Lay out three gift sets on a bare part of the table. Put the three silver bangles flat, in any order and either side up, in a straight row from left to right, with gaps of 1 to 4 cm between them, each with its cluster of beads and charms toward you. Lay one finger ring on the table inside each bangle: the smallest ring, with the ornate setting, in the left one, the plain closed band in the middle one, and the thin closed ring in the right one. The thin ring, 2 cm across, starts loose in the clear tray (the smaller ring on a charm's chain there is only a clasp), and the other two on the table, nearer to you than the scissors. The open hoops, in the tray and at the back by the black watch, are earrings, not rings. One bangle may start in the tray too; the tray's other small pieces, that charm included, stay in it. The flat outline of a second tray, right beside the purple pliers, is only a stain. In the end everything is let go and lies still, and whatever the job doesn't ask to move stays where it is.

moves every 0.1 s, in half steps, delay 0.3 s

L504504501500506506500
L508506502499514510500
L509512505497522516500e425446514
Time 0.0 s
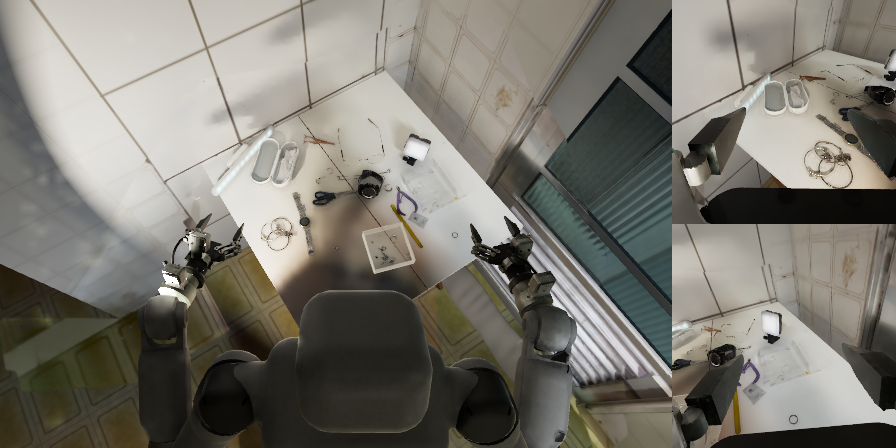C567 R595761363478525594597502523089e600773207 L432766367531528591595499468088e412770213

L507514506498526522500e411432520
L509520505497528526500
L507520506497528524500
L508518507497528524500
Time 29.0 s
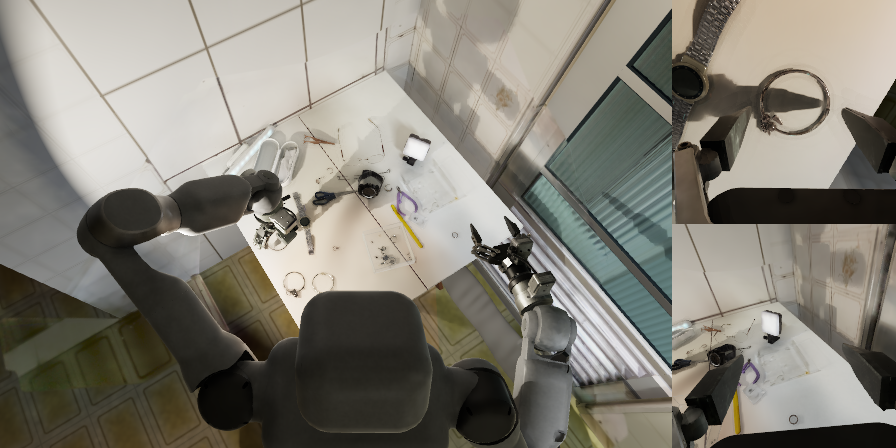C567 R595761363478525594597502523089e600773207 L458813369501600499434500425080e407678323

L500510500
L500510500
L500508500
L500506500
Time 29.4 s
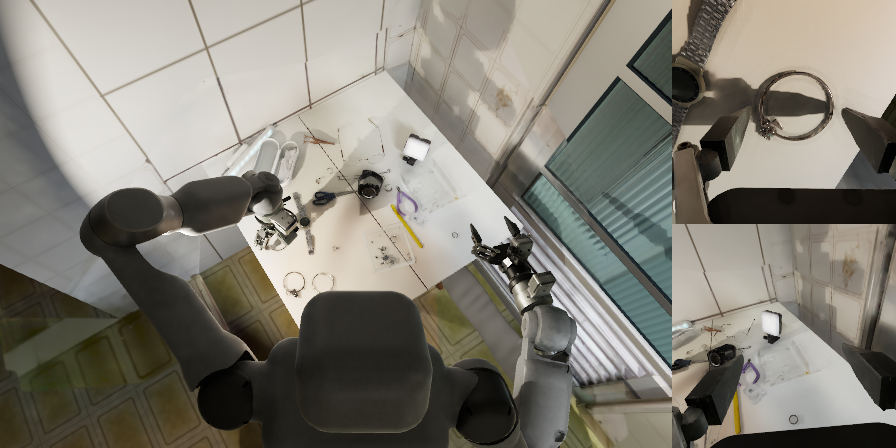C567 R595761363478525594597502523089e600773207 L458815369501600499434500425080e407679324

L500506500
L498506499
L500500500
hold
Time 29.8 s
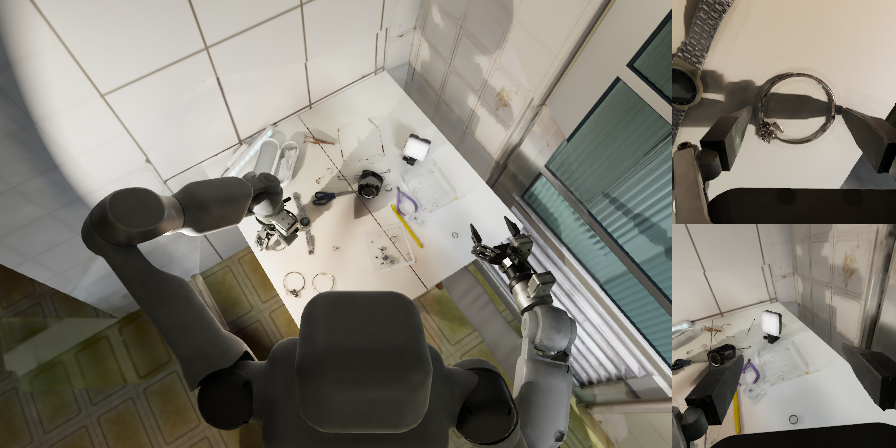C567 R595761363478525594597502523089e600773207 L458815369501600499434500425080e407679324

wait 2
L500500500500500500495
L500498500500500500495
L500498500500500500489
L500498500500500500491
L500500500500500500460
L502500501500500500460
L502502499501500498460
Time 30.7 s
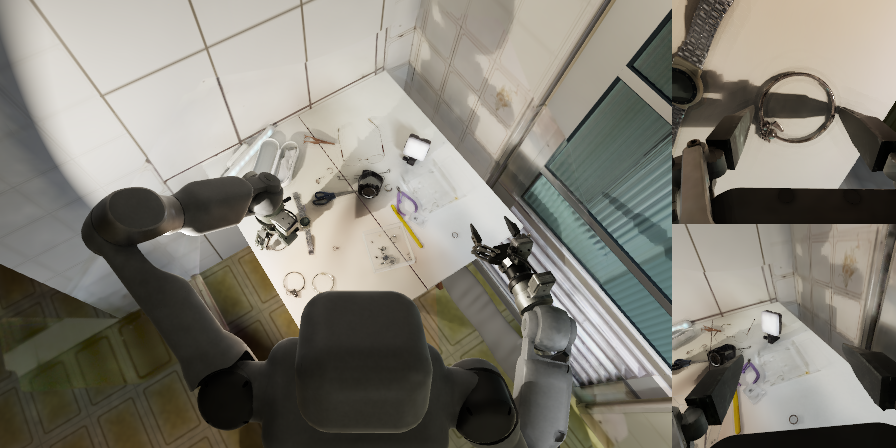C567 R595761363478525594597502523089e600773207 L458815369501600499434500425072e408679324

L501502498500500500460
L501502498500500500460
L501496498
L501488498
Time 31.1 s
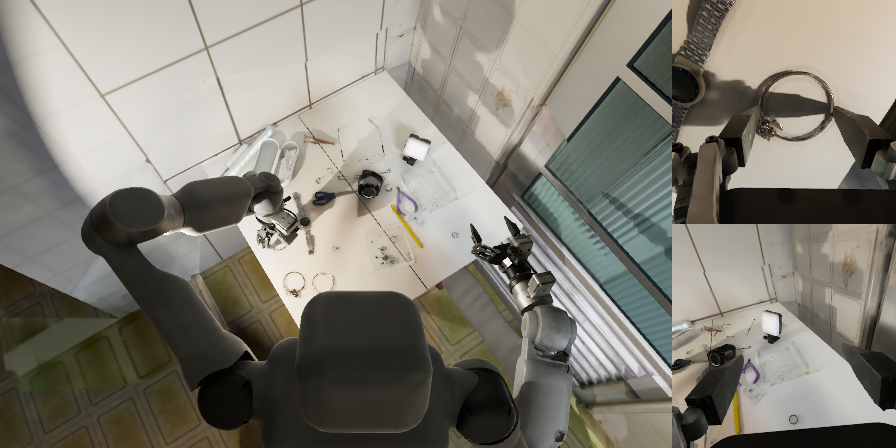C567 R595761363478525594597502523089e600773207 L458815369501600499434500425065e408679324

L501474498
L500464500
L502476501
L502490501
hold
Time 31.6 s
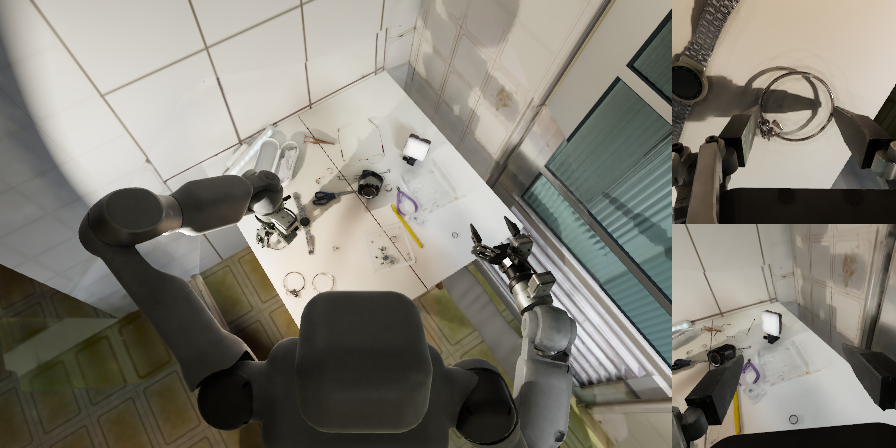C567 R595761363478525594597502523089e600773207 L458810369501600499434500425065e407677323

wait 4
L510496495500506500490
L520492489498510499490
L520492489500524500490
L514496494500536500490
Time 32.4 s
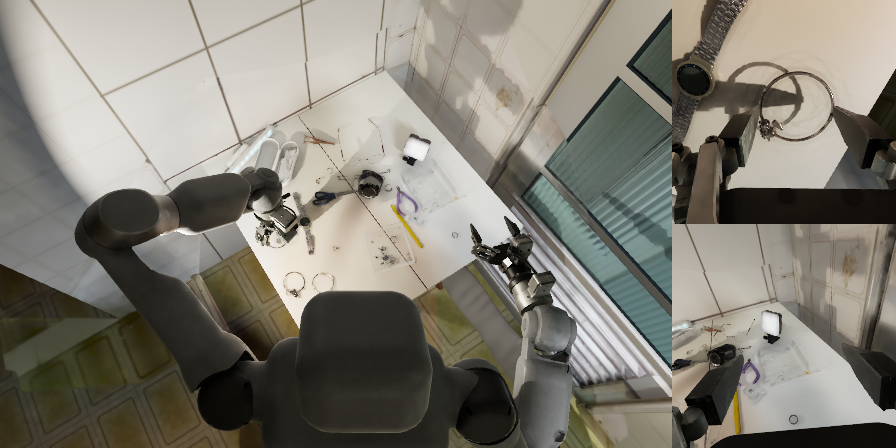C567 R595761363478525594597502523089e600773207 L458809369501600499433500426065e407676322

L517500490500538500490
L520500487500538500490
L525500484500538500490
L525500484500538500490
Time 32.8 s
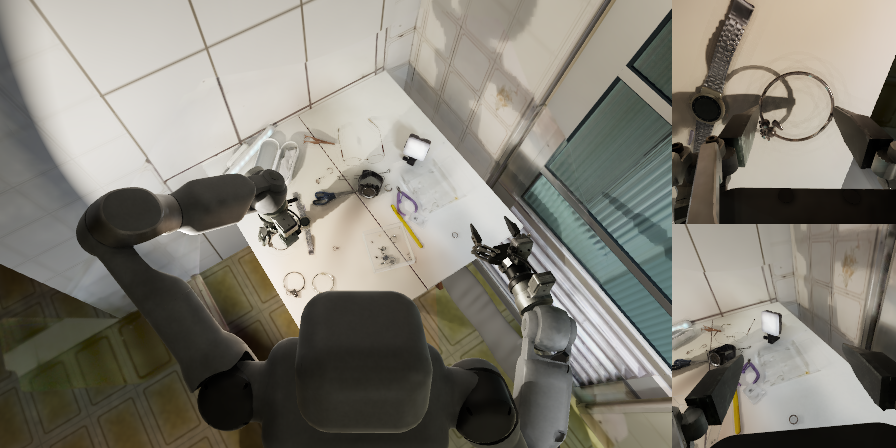C567 R595761363478525594597502523089e600773207 L462808367501600499418500442065e409675323

L527500485500540500490
L527500485500540500490
L527500485500538500490
L528500483500538500490
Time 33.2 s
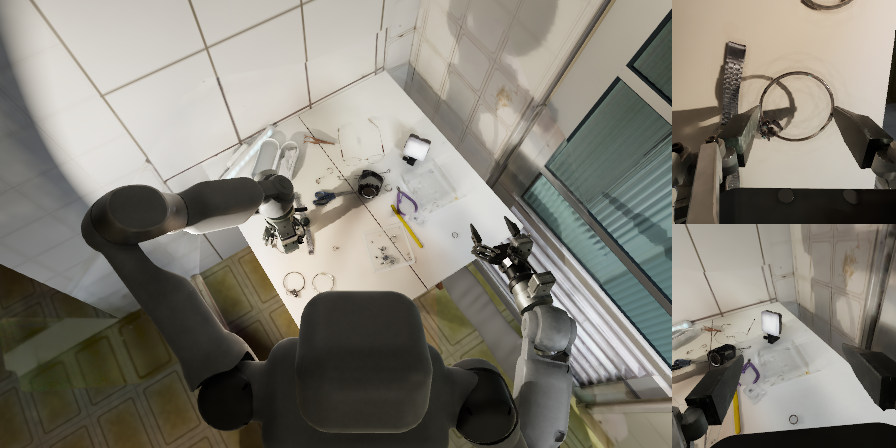C567 R595761363478525594597502523089e600773207 L467808364501600498405500468065e411673324

L528500483500540500490
L528500483500540500490
L528502483500538500490
L528502481500538500490
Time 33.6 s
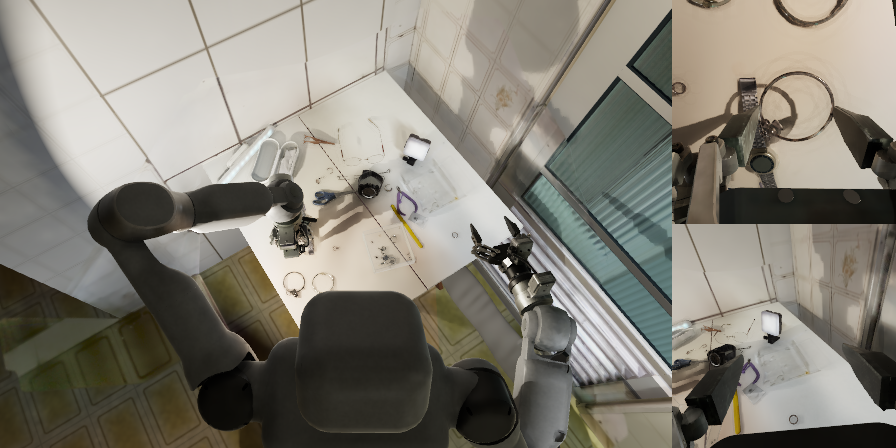C567 R595761363478525594597502523089e600773207 L472808361500600499400500496065e414673325

L528502481500540500490
L528502481499540498490
L528502481498538499490
L526502481500538500490
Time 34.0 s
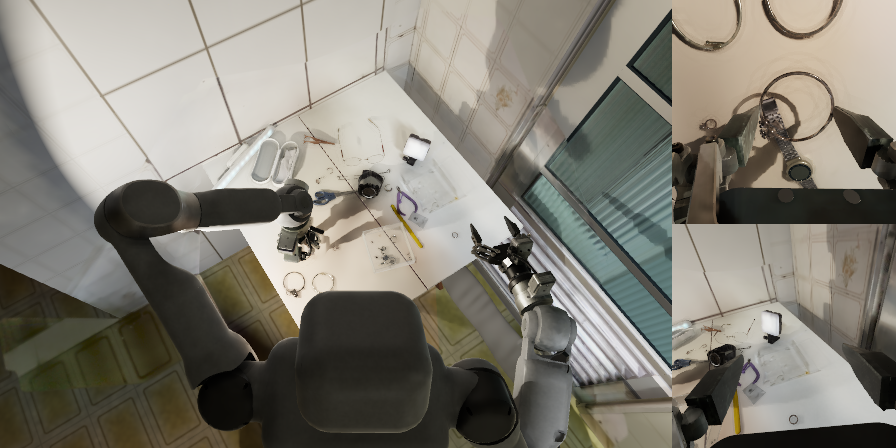C567 R595761363478525594597502523089e600773207 L477808358499600499403500525065e416673327

L530502482500540500490
L529502479498538499490e529488508
L528502481498538499490e537478509
L521500485500540500490
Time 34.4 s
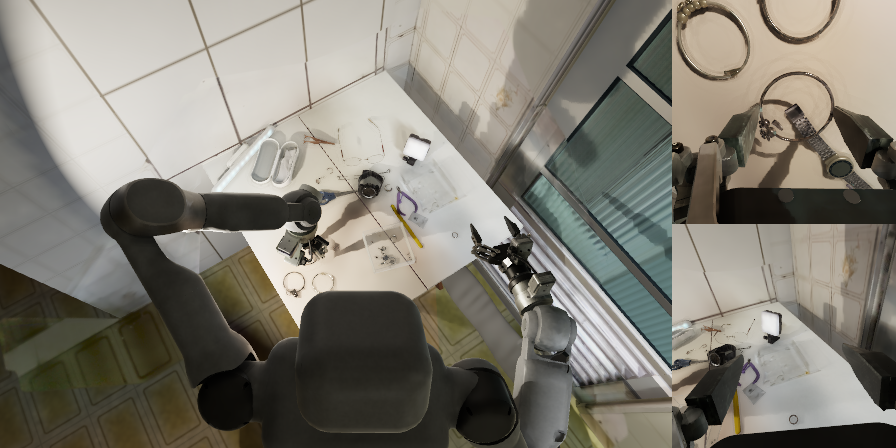C567 R595761363478525594597502523089e600773207 L482808355499600499414500552065e419673328

L521500485500538500490
L526502481500538500490e538480507
L529502479500538500490e550472506
L522500483499538502490
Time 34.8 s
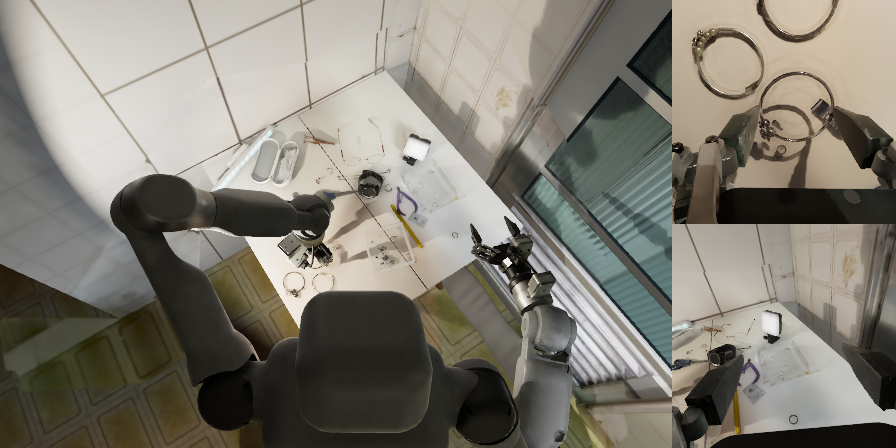C567 R595761363478525594597502523089e600773207 L487808352499600499433500574065e424671330

L521502485500538500490
L528502483500538500490e545478503
L527502479498540499490e558468500
L523500486499540502490
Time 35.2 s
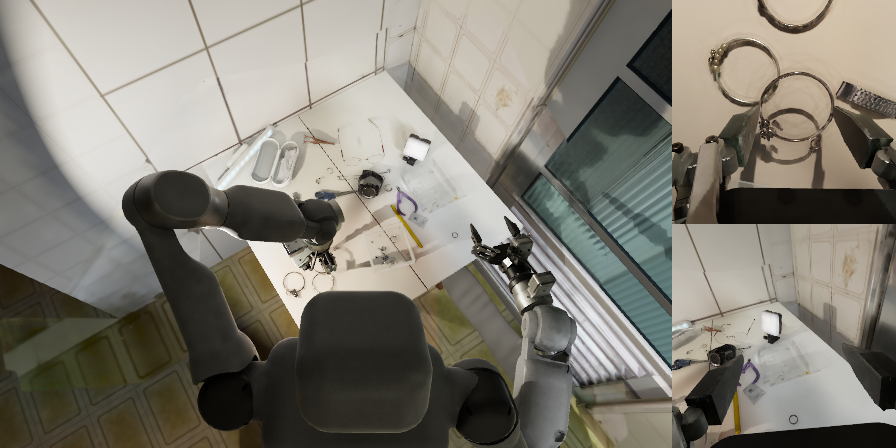C567 R595761363478525594597502523089e600773207 L493808348500600500459500591065e431668331

L518500487501538502490
L525500484500538500490e556472493
L528500481498538499490e561468491
L520500489501540502490
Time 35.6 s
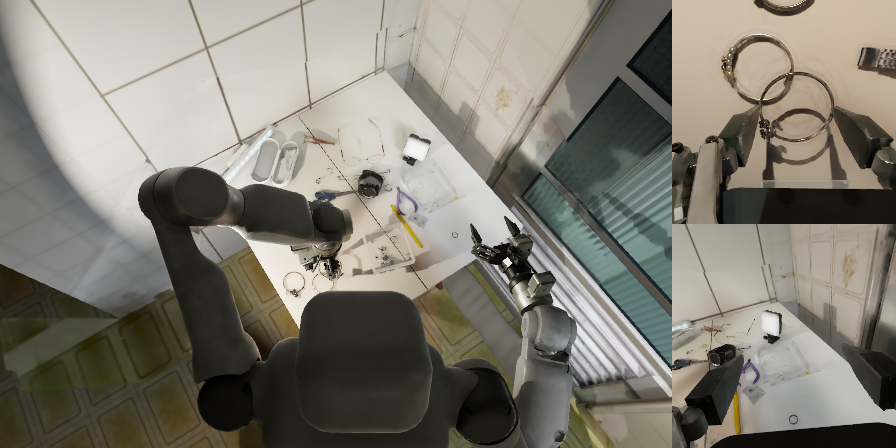C567 R595761363478525594597502523089e600773207 L498808345499600500484500599065e439664331

L520500487502538501490
L525500484500538500490
L526500483500538500490
L527500485500538500490
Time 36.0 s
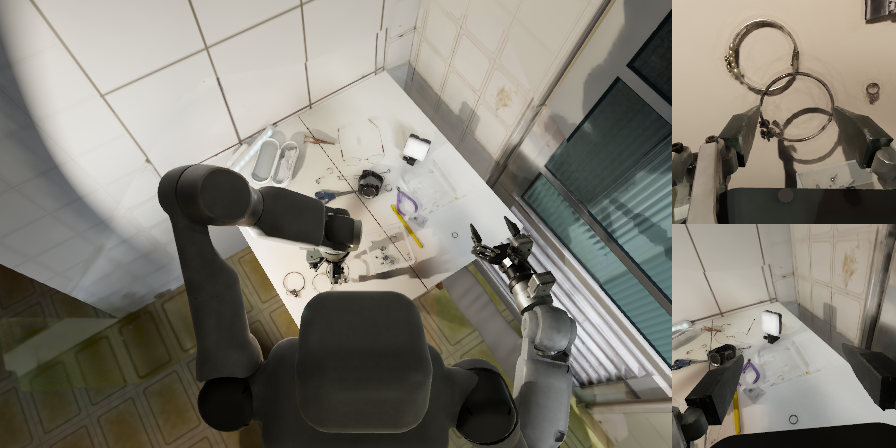C567 R595761363478525594597502523089e600773207 L503808342499600500513500599065e448661330

L525500484500540500490e508508507
L525500484500540500490e499516512
L525502484499536498490
L522502488499536498490
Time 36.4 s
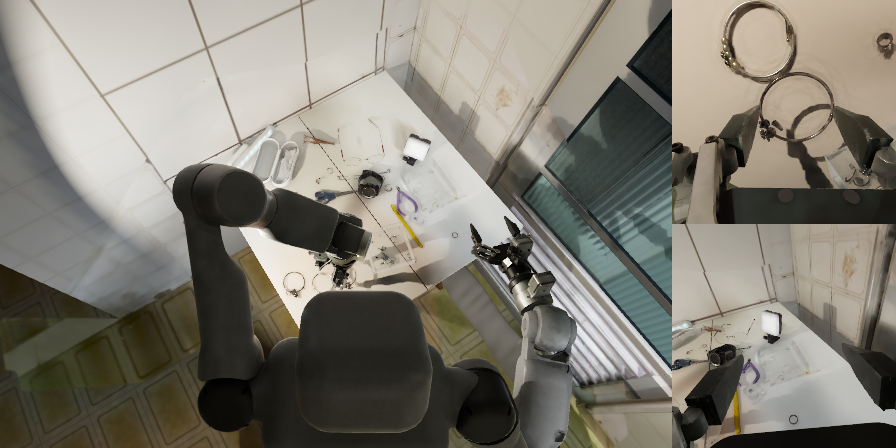C567 R595761363478525594597502523089e600773207 L508808339499600501544500590065e454660330

L515508490500528500490e498522514
L514512494499518502490e485536523
L514510489498506499490
L509512496
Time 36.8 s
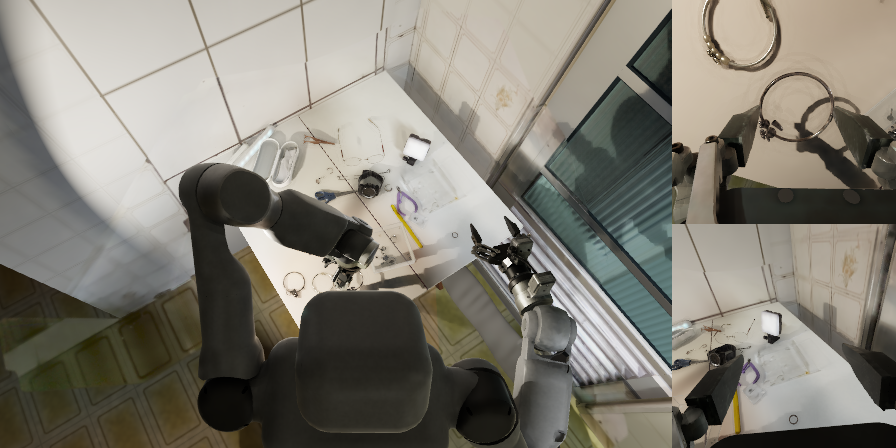C567 R595761363478525594597502523089e600773207 L511808337499600502563499578065e454662332

L502514499e482532518
L501518496e478538519
L506516495
L503516497
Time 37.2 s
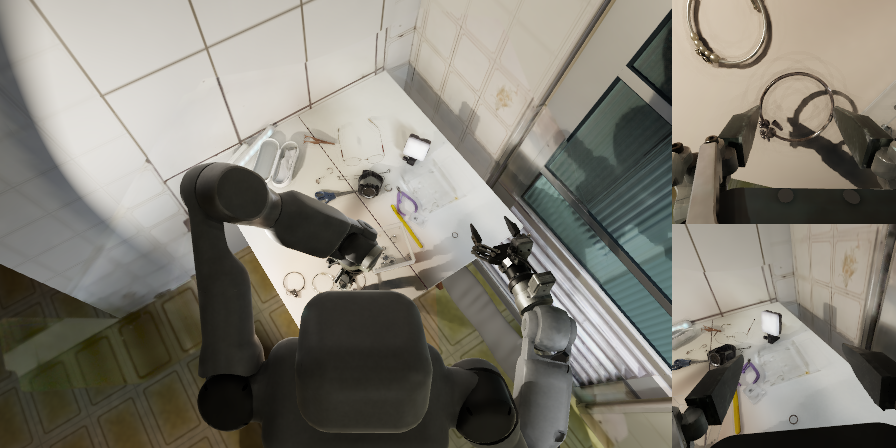C567 R595761363478525594597502523089e600773207 L513811336499600502565499576065e452667335

L502512501
L500508500e491518508
Le490514505
hold
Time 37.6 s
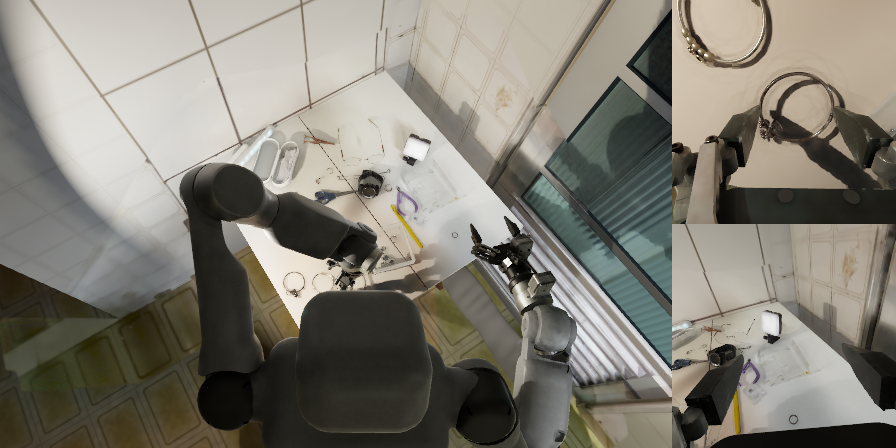C567 R595761363478525594597502523089e600773207 L513814335500600501565500576065e450672337

hold
hold
hold
hold
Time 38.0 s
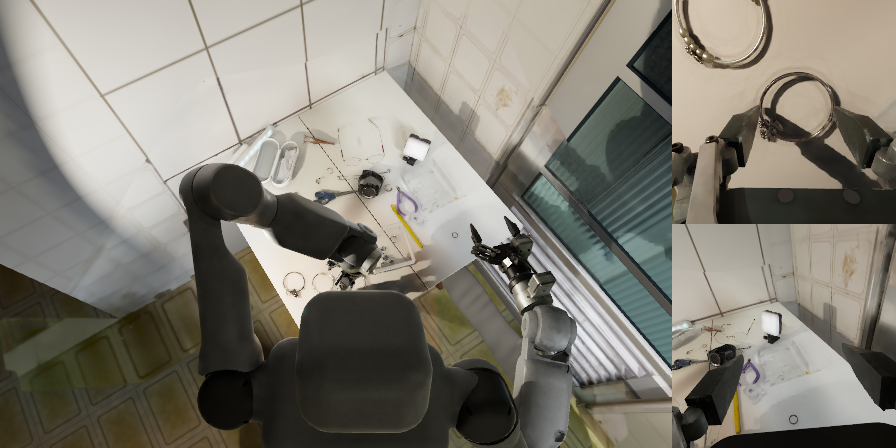C567 R595761363478525594597502523089e600773207 L513814335500600501565500576065e449673338

hold
L500504500
L499508502
L499506502500502500516
L500504500500502500516
L498500499500500500514e488512505
L498494499500500500505e484510504
L501478498
L501466498
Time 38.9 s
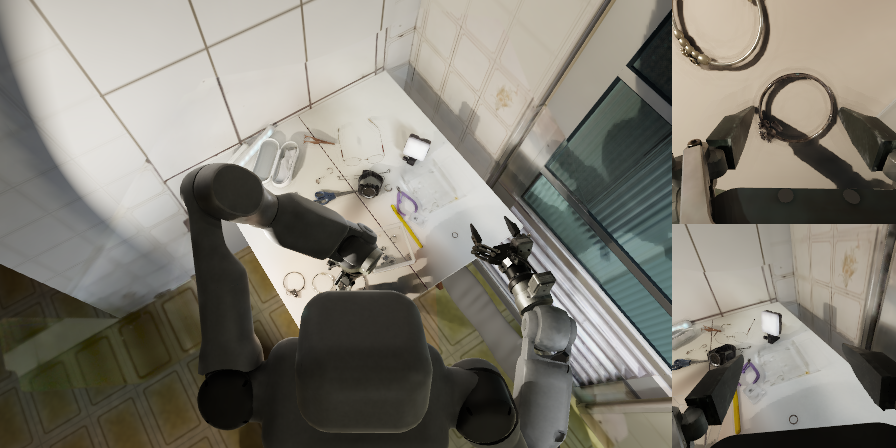C567 R595761363478525594597502523089e600773207 L513815336500600501565500576079e449674338

L501474502
L502490501
hold
hold
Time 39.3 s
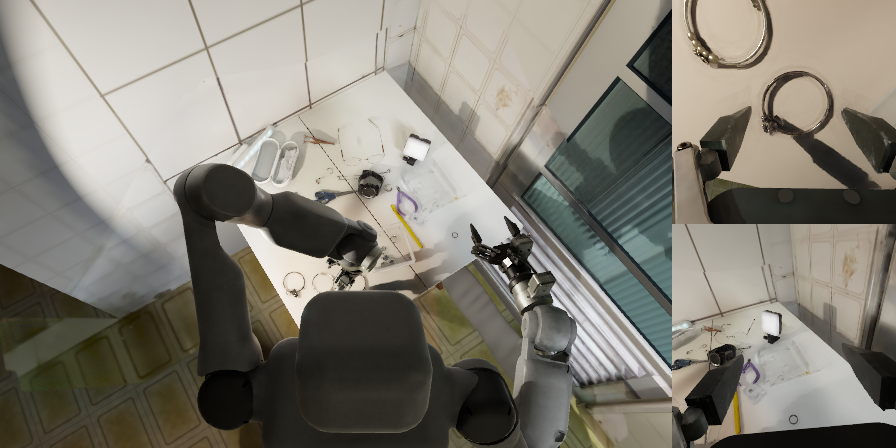C567 R595761363478525594597502523089e600773207 L513810336500600501565499576080e447673337

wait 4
L493498510500492500500
L488498521500486500500
L481498542500476500460
L474498553499468502460
L471498558501466502460
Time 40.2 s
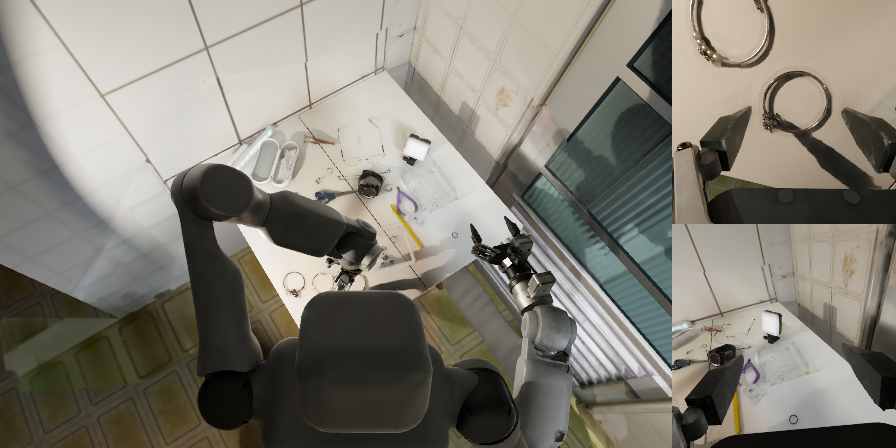C567 R595761363478525594597502523089e600773207 L512810337500600500562500579080e445673337

L473498557502466501475e487492494
L473498557500466500487e494486492
L471496558502470501494
L479498544502480501500
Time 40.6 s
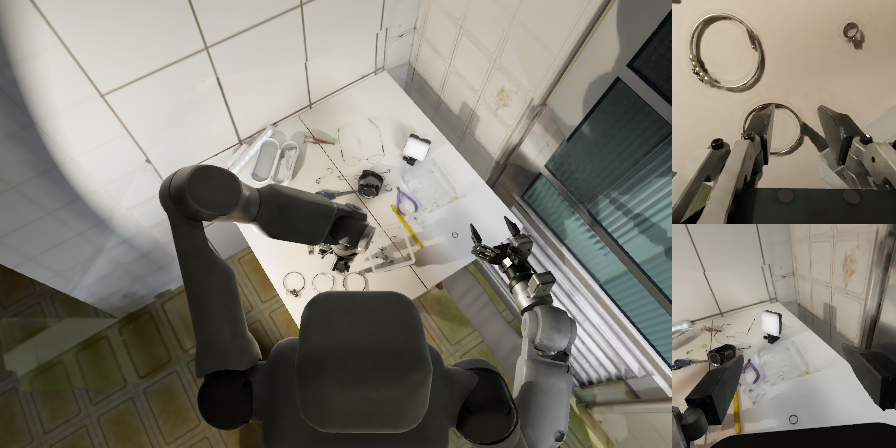C567 R595761363478525594597502523089e600773207 L507809348499600499539501592030e440673336

L485500531502482501500e507488496
L486500525500482500500e514484494
L485498531501486502500
L486498527502488501500
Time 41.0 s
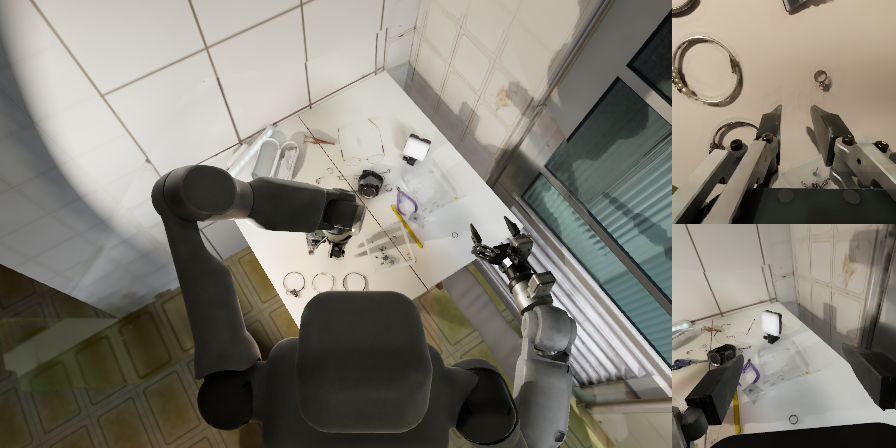C567 R595761363478525594597502523089e600773207 L504809355500600499525501597027e439672335

L491500516502492501500
L493506510500492500500e520488497
L495510511e525488499
L489510518501496502500
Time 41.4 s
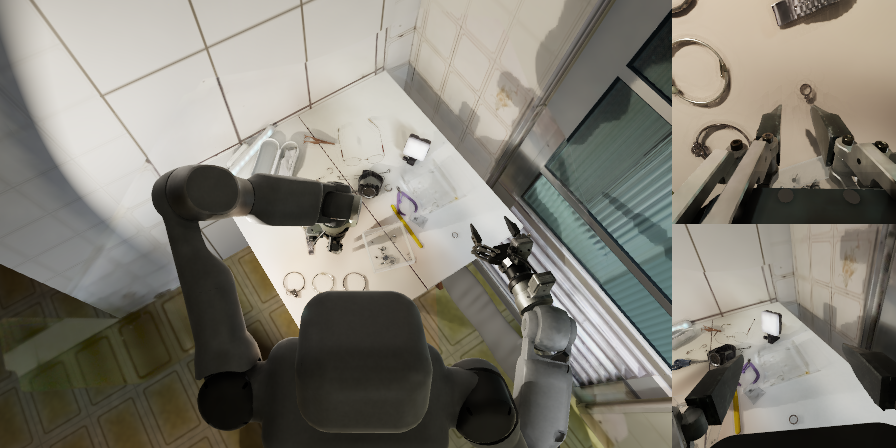C567 R595761363478525594597502523089e600773207 L501808359499600500517500599027e440670335

L491510516
L495510509501496502500
L497506503
Le511496499
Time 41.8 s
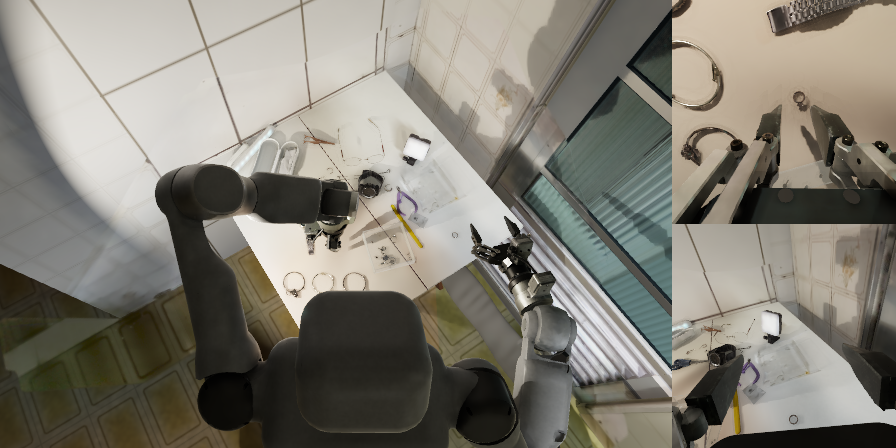C567 R595761363478525594597502523089e600773207 L500810362499600500512500599027e442669334

hold
hold
hold
hold
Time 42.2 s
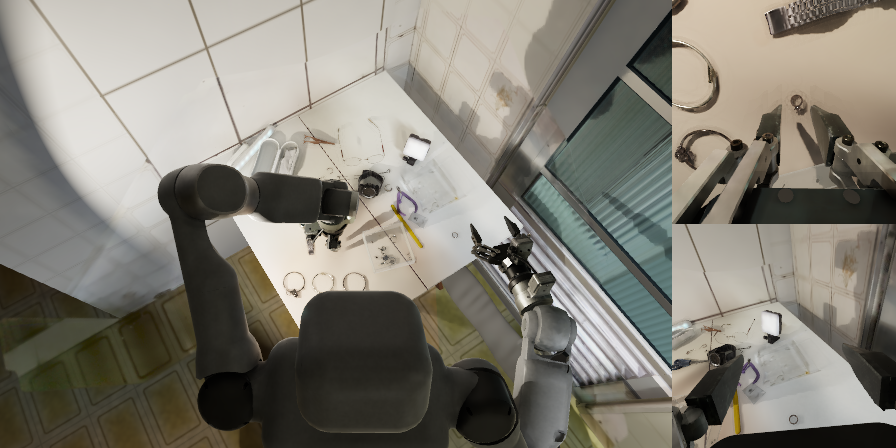C567 R595761363478525594597502523089e600773207 L500810362499600500512500599027e443669335

L498508499
L498514499
L499514498498502499500
L501512498
L501512498
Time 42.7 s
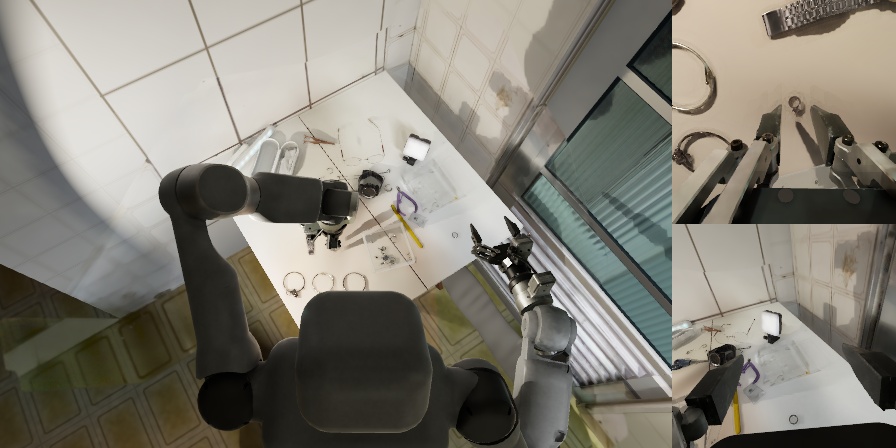C567 R595761363478525594597502523089e600773207 L500811362498600500512500599027e443670335

L501512498
L501510498
L502506501
L502506501
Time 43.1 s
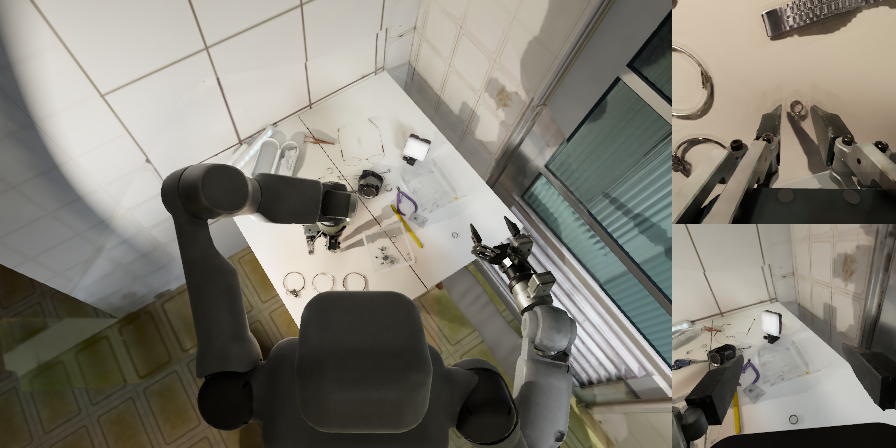C567 R595761363478525594597502523089e600773207 L500813362499600500512500599027e444671336

L500506500
L501506498
L500500500
hold
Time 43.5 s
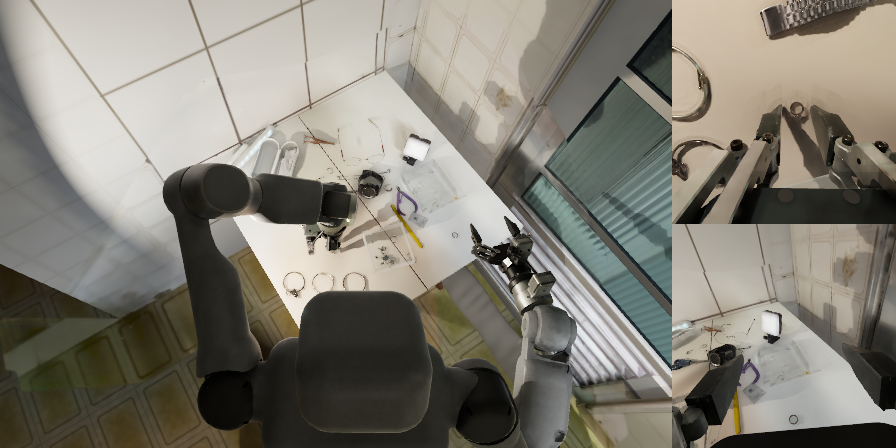C567 R595761363478525594597502523089e600773207 L500814362499600500512500599027e444672336

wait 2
L500502500500500500490
L500506500500500500490
L500506500500500500485
L500506500500500500489
L500498500500500500494
L501488498
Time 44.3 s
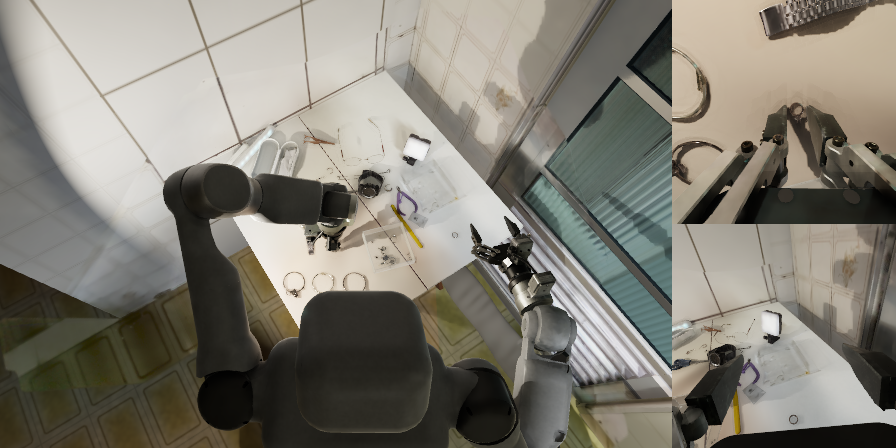C567 R595761363478525594597502523089e600773207 L500815362499600500512500599015e444672336

L501472498
L502462501
L502476501
L500492500e506488493
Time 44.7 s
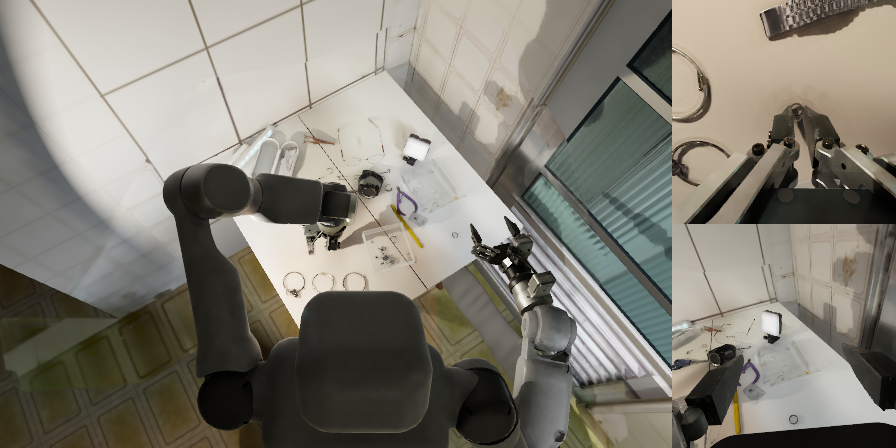C567 R595761363478525594597502523089e600773207 L500813362498600500513500599011e444671336

L499500496e507492498
hold
hold
hold
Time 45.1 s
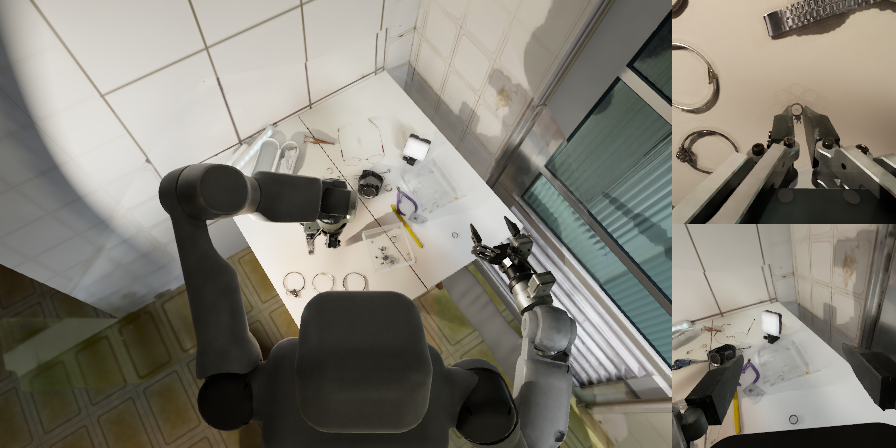C567 R595761363478525594597502523089e600773207 L500810362499600500512500599011e444668334

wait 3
L487494488500500500495
L473490478502500501495
L457494462500500500495
L447500451498500499506
L452502457
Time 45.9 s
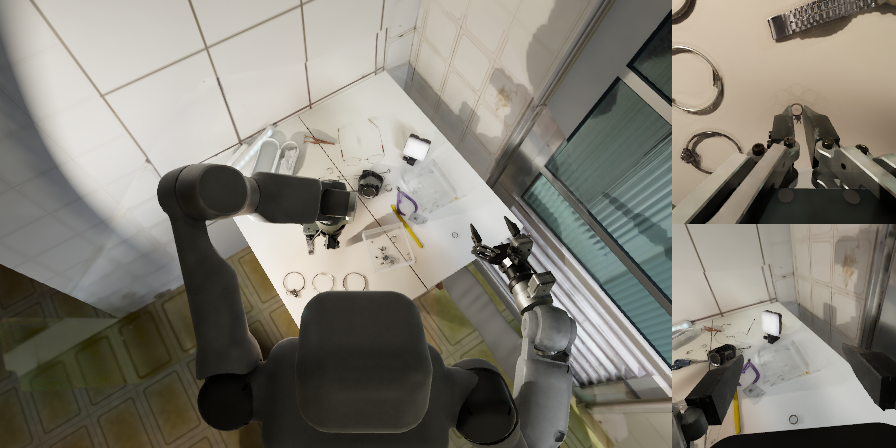C567 R595761363478525594597502523089e600773207 L498809360499600501513499599011e442666333

L453500455e482472476
L447500451e486466471
L444500455
L447500453
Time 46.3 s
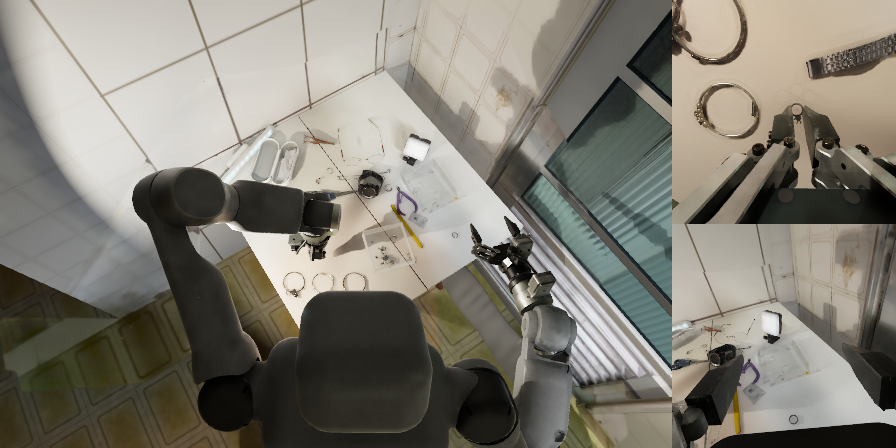C567 R595761363478525594597502523089e600773207 L489808352500600500513500599011e434663328

L447500451
L456500458e486478475
L466508465e500484485
L466514473
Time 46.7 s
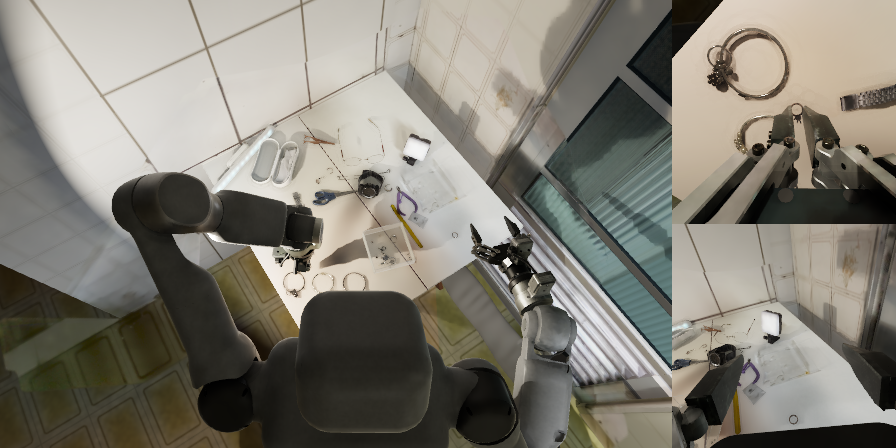C567 R595761363478525594597502523089e600773207 L477808343499600501513499599011e430658324

L477524479
L493528490
L499522496
L498512499
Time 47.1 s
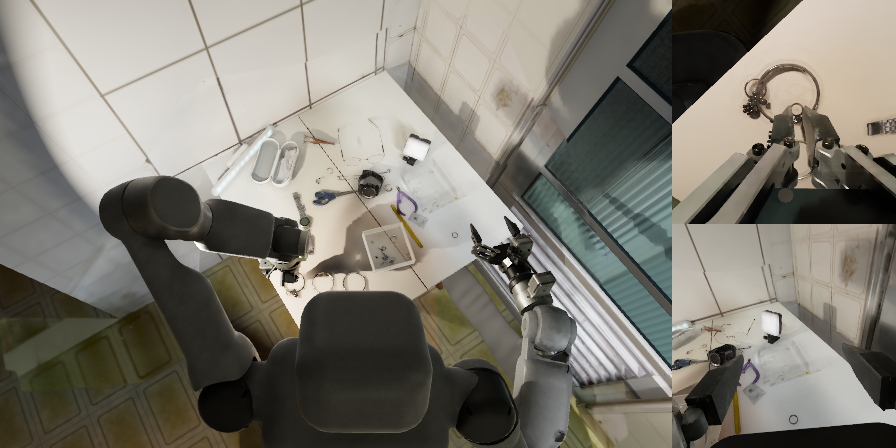C567 R595761363478525594597502523089e600773207 L471811338499600501513500599011e428657322

L499508502e513500506
L500506500500498500516e513498504
L498504499500498500516
L498498501500500500512
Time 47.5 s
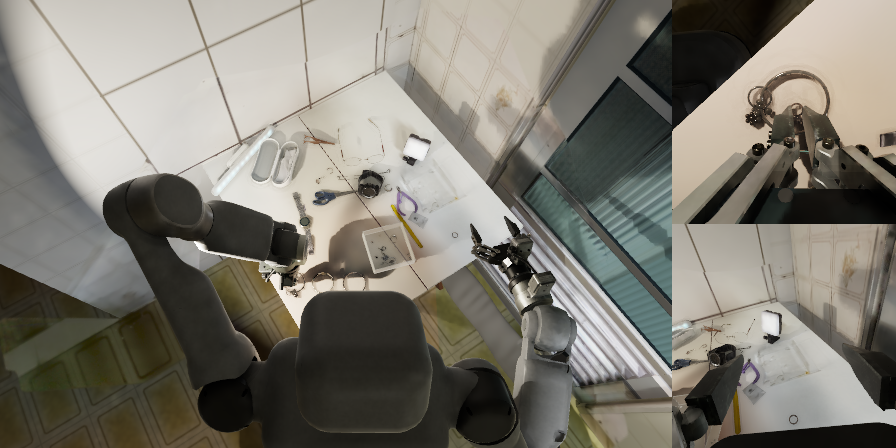C567 R595761363478525594597502523089e600773207 L472814337499600500513500599011e428659323

L500494500
L499478502
L500466500
L501476502
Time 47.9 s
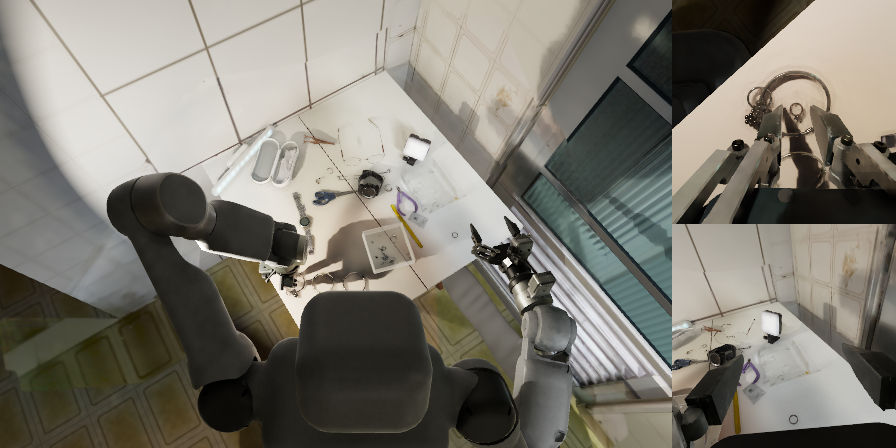C567 R595761363478525594597502523089e600773207 L471814337499600500512500599026e430658323

L502492501
hold
hold
hold
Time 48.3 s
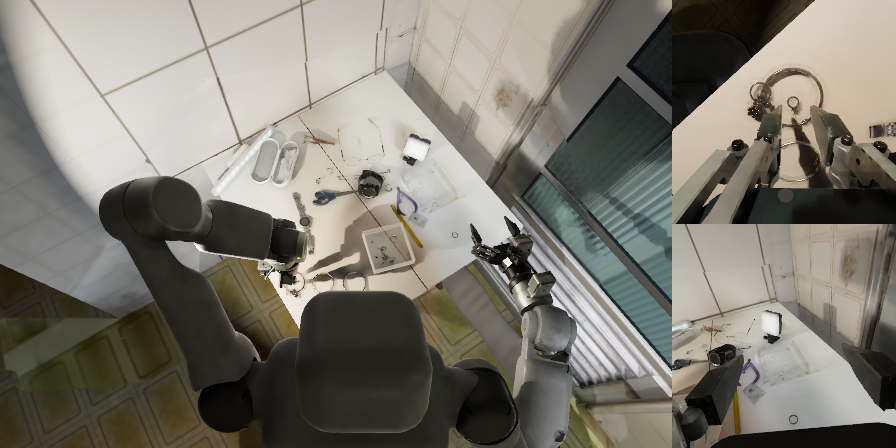C567 R595761363478525594597502523089e600773207 L471809337499600500512500599026e429655320

hold
L500480500
L498460501
L479440508
L461428512
L443442517
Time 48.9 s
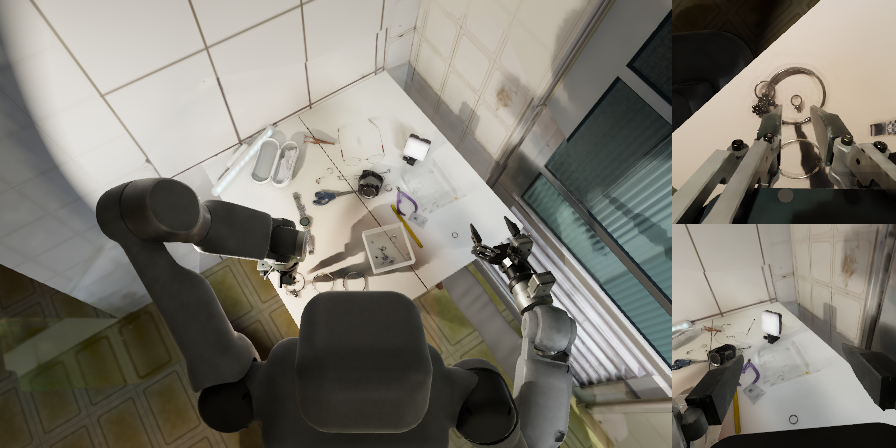C567 R595761363478525594597502523089e600773207 L471806337499600500512501599026e428652316

L437462517
L440476514
L441476516
L434474518
